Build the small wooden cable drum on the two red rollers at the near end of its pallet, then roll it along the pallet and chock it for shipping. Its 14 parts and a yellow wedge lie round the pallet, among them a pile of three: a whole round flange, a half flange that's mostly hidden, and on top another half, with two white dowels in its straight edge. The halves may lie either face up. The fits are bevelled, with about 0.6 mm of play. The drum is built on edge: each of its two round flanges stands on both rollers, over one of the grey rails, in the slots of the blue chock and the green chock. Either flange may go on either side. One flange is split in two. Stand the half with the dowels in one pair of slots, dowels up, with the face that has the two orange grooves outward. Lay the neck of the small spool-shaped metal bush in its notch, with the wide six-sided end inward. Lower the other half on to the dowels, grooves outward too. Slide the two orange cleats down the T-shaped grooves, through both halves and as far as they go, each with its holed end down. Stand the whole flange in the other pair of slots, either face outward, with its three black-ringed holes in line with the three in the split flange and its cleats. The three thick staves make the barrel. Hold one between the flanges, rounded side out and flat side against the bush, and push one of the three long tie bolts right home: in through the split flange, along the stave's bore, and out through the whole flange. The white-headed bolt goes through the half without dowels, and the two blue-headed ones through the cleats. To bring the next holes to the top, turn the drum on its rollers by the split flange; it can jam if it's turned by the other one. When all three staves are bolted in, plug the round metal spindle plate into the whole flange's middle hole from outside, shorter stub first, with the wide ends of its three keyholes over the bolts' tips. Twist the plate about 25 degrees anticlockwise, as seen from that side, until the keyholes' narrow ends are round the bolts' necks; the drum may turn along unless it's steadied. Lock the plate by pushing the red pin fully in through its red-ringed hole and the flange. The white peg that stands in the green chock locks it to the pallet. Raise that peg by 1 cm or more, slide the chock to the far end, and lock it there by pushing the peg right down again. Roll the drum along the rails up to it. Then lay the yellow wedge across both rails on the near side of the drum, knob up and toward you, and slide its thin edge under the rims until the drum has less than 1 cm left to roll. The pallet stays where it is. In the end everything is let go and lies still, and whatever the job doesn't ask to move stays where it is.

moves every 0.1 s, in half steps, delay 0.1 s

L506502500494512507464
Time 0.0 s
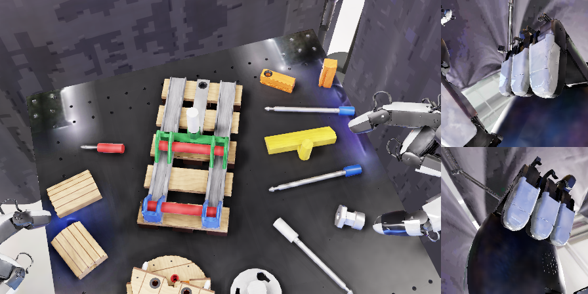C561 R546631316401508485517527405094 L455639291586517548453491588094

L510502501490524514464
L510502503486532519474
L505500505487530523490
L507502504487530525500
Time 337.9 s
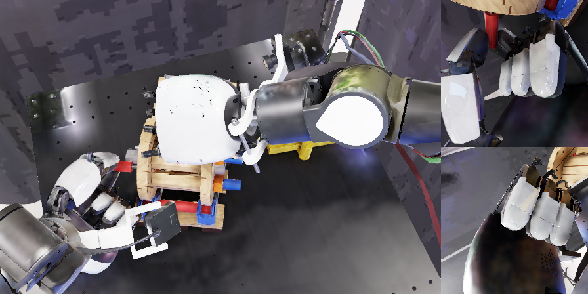C561 R498638329500600500600500490011 L466646326506519598497598481011

L523502498467500499493
L523502500478500498493
L523502500490502497493
L523502500
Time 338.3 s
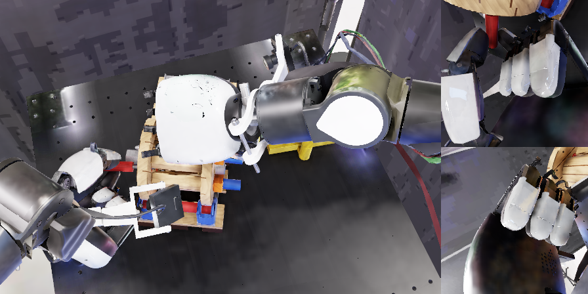C561 R498638329500600500600500490011 L466646326504533594495594467011

L521502500
L521502500
L521502500
L521502500
L519500499
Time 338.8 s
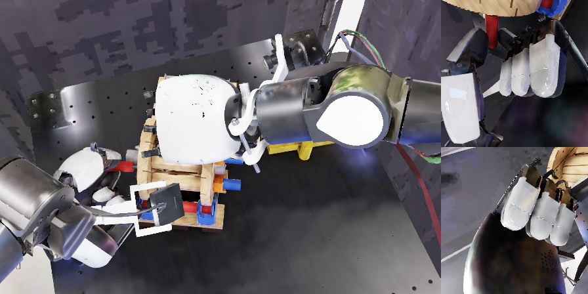C561 R498638329500600500600500490011 L467647326504533594496594467011

L517500498
L517500498
L517500498
L517500498
L515500498
L515500498
L515500500
L513500499
L513500499
L511500499
L511500499
L511500499
L509500498
L509500498
L509500498
L506500500
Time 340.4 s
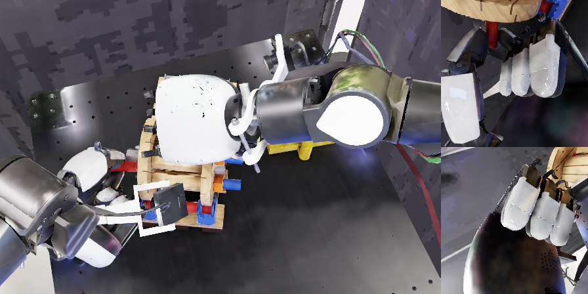C561 R498638329500600500600500490011 L468647326505533594496594467011

hold
hold
hold
L501500498504500499493
L502500499509500498493
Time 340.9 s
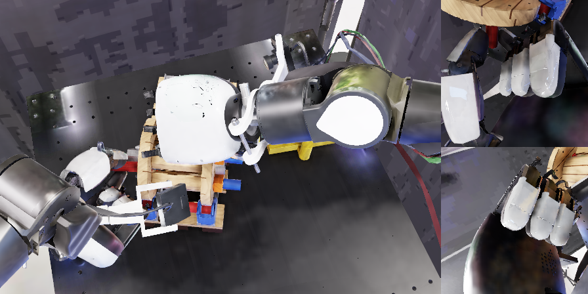C561 R498638329500600500600500490011 L468647326505533594497595468011

L504500499511500499493
L504500499511500499493
L506498500511502499493
L508498500511502499493
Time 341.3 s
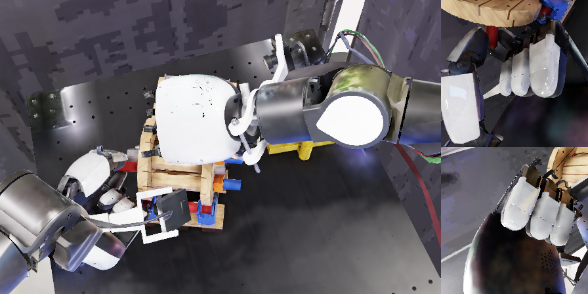C561 R498638329500600500600500490011 L468647326505526596497596474011

L506500500508502500493
L506500500
L508498500
L508498500
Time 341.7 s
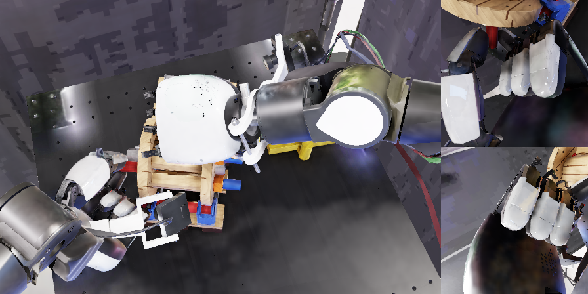C561 R498638329500600500600500490011 L468647326505523597498597477011

L508498500
L506500500
L506500500
L506500500
L506500500
L506498500
L508498500
L508498500
L506500500
L496502499500500500493
L485502500
L487502501500500500525
L487500501500498500525
L487500501499496502519
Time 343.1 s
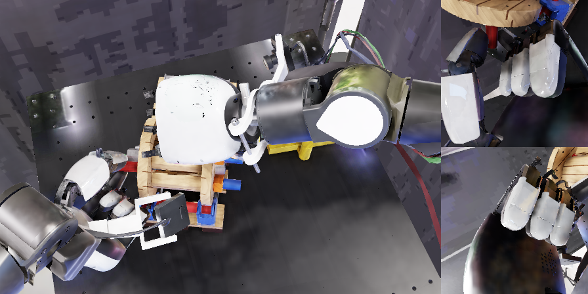C561 R498638329500600500600500490011 L471647326508523597500597477018

L470500504500494506512
L470502504500494506509
L468502504500494506507
L470502502500494506506
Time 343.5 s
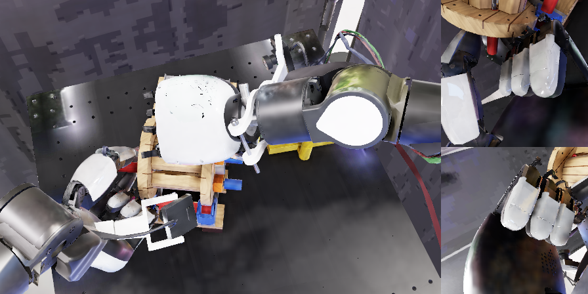C561 R498638329500600500600500490011 L471647326508523597500597477024

L474502503500494506506
L479498502501496504505
L470496496501498502505
L461494489500498500505
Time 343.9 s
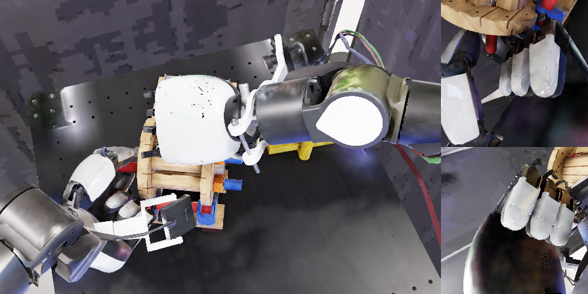C561 R498638329500600500600500490011 L470647326508523597499597477026

L450494484
L448494484
L458490486509508507500
L472488488515522513500
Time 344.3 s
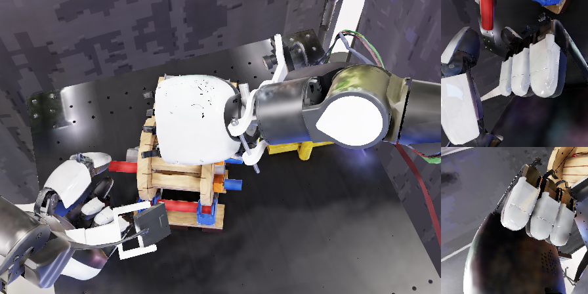C561 R498638329500600500600500490011 L463646323510522597497597478026

L478486490517528515500
L477486492517528515500
L477486492517526515500
L477486492516526517500
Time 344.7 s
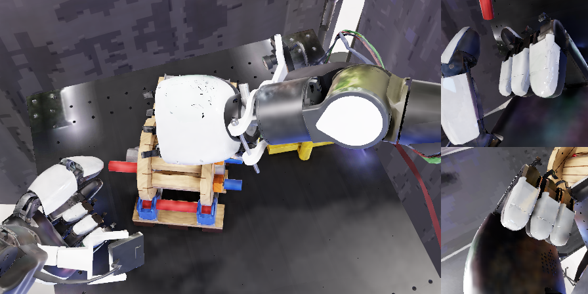C561 R498638329500600500600500490011 L461644321530514595483598491026

L477486492517528519500
L476484496517526519500
L476486496517526519500
L479486494517526519500
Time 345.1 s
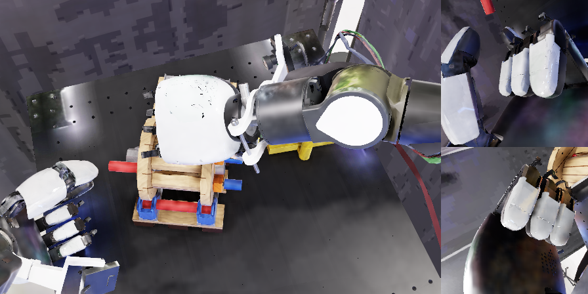C561 R498638329500600500600500490011 L459642319548508587471595507026

L479486494517524519500
L481484495517524521500
L483486495517526521500
L483486495517526521500
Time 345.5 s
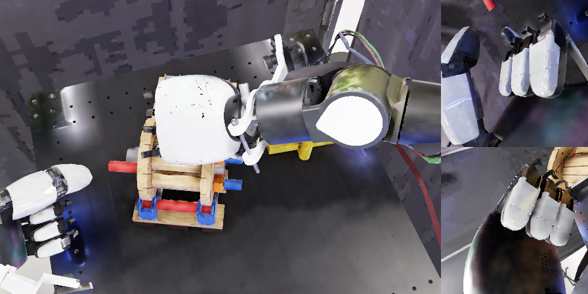C561 R498638329500600500600500490011 L458640318564507577461589524026

L483486495517524521500
L483484495517524521500
L483486493516524523500
L483486495517522521500
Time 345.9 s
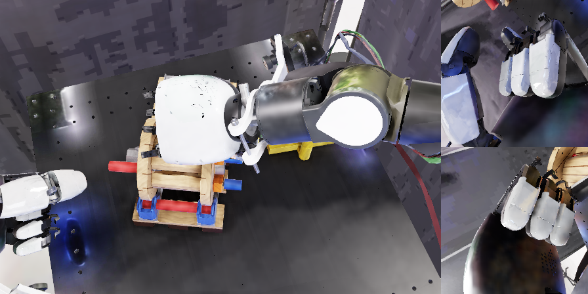C561 R498638329500600500600500490011 L456638316576510564455579542026

L485486494518524524500
L485486494518524524500
L485486494518524526500
L485486494518522524500
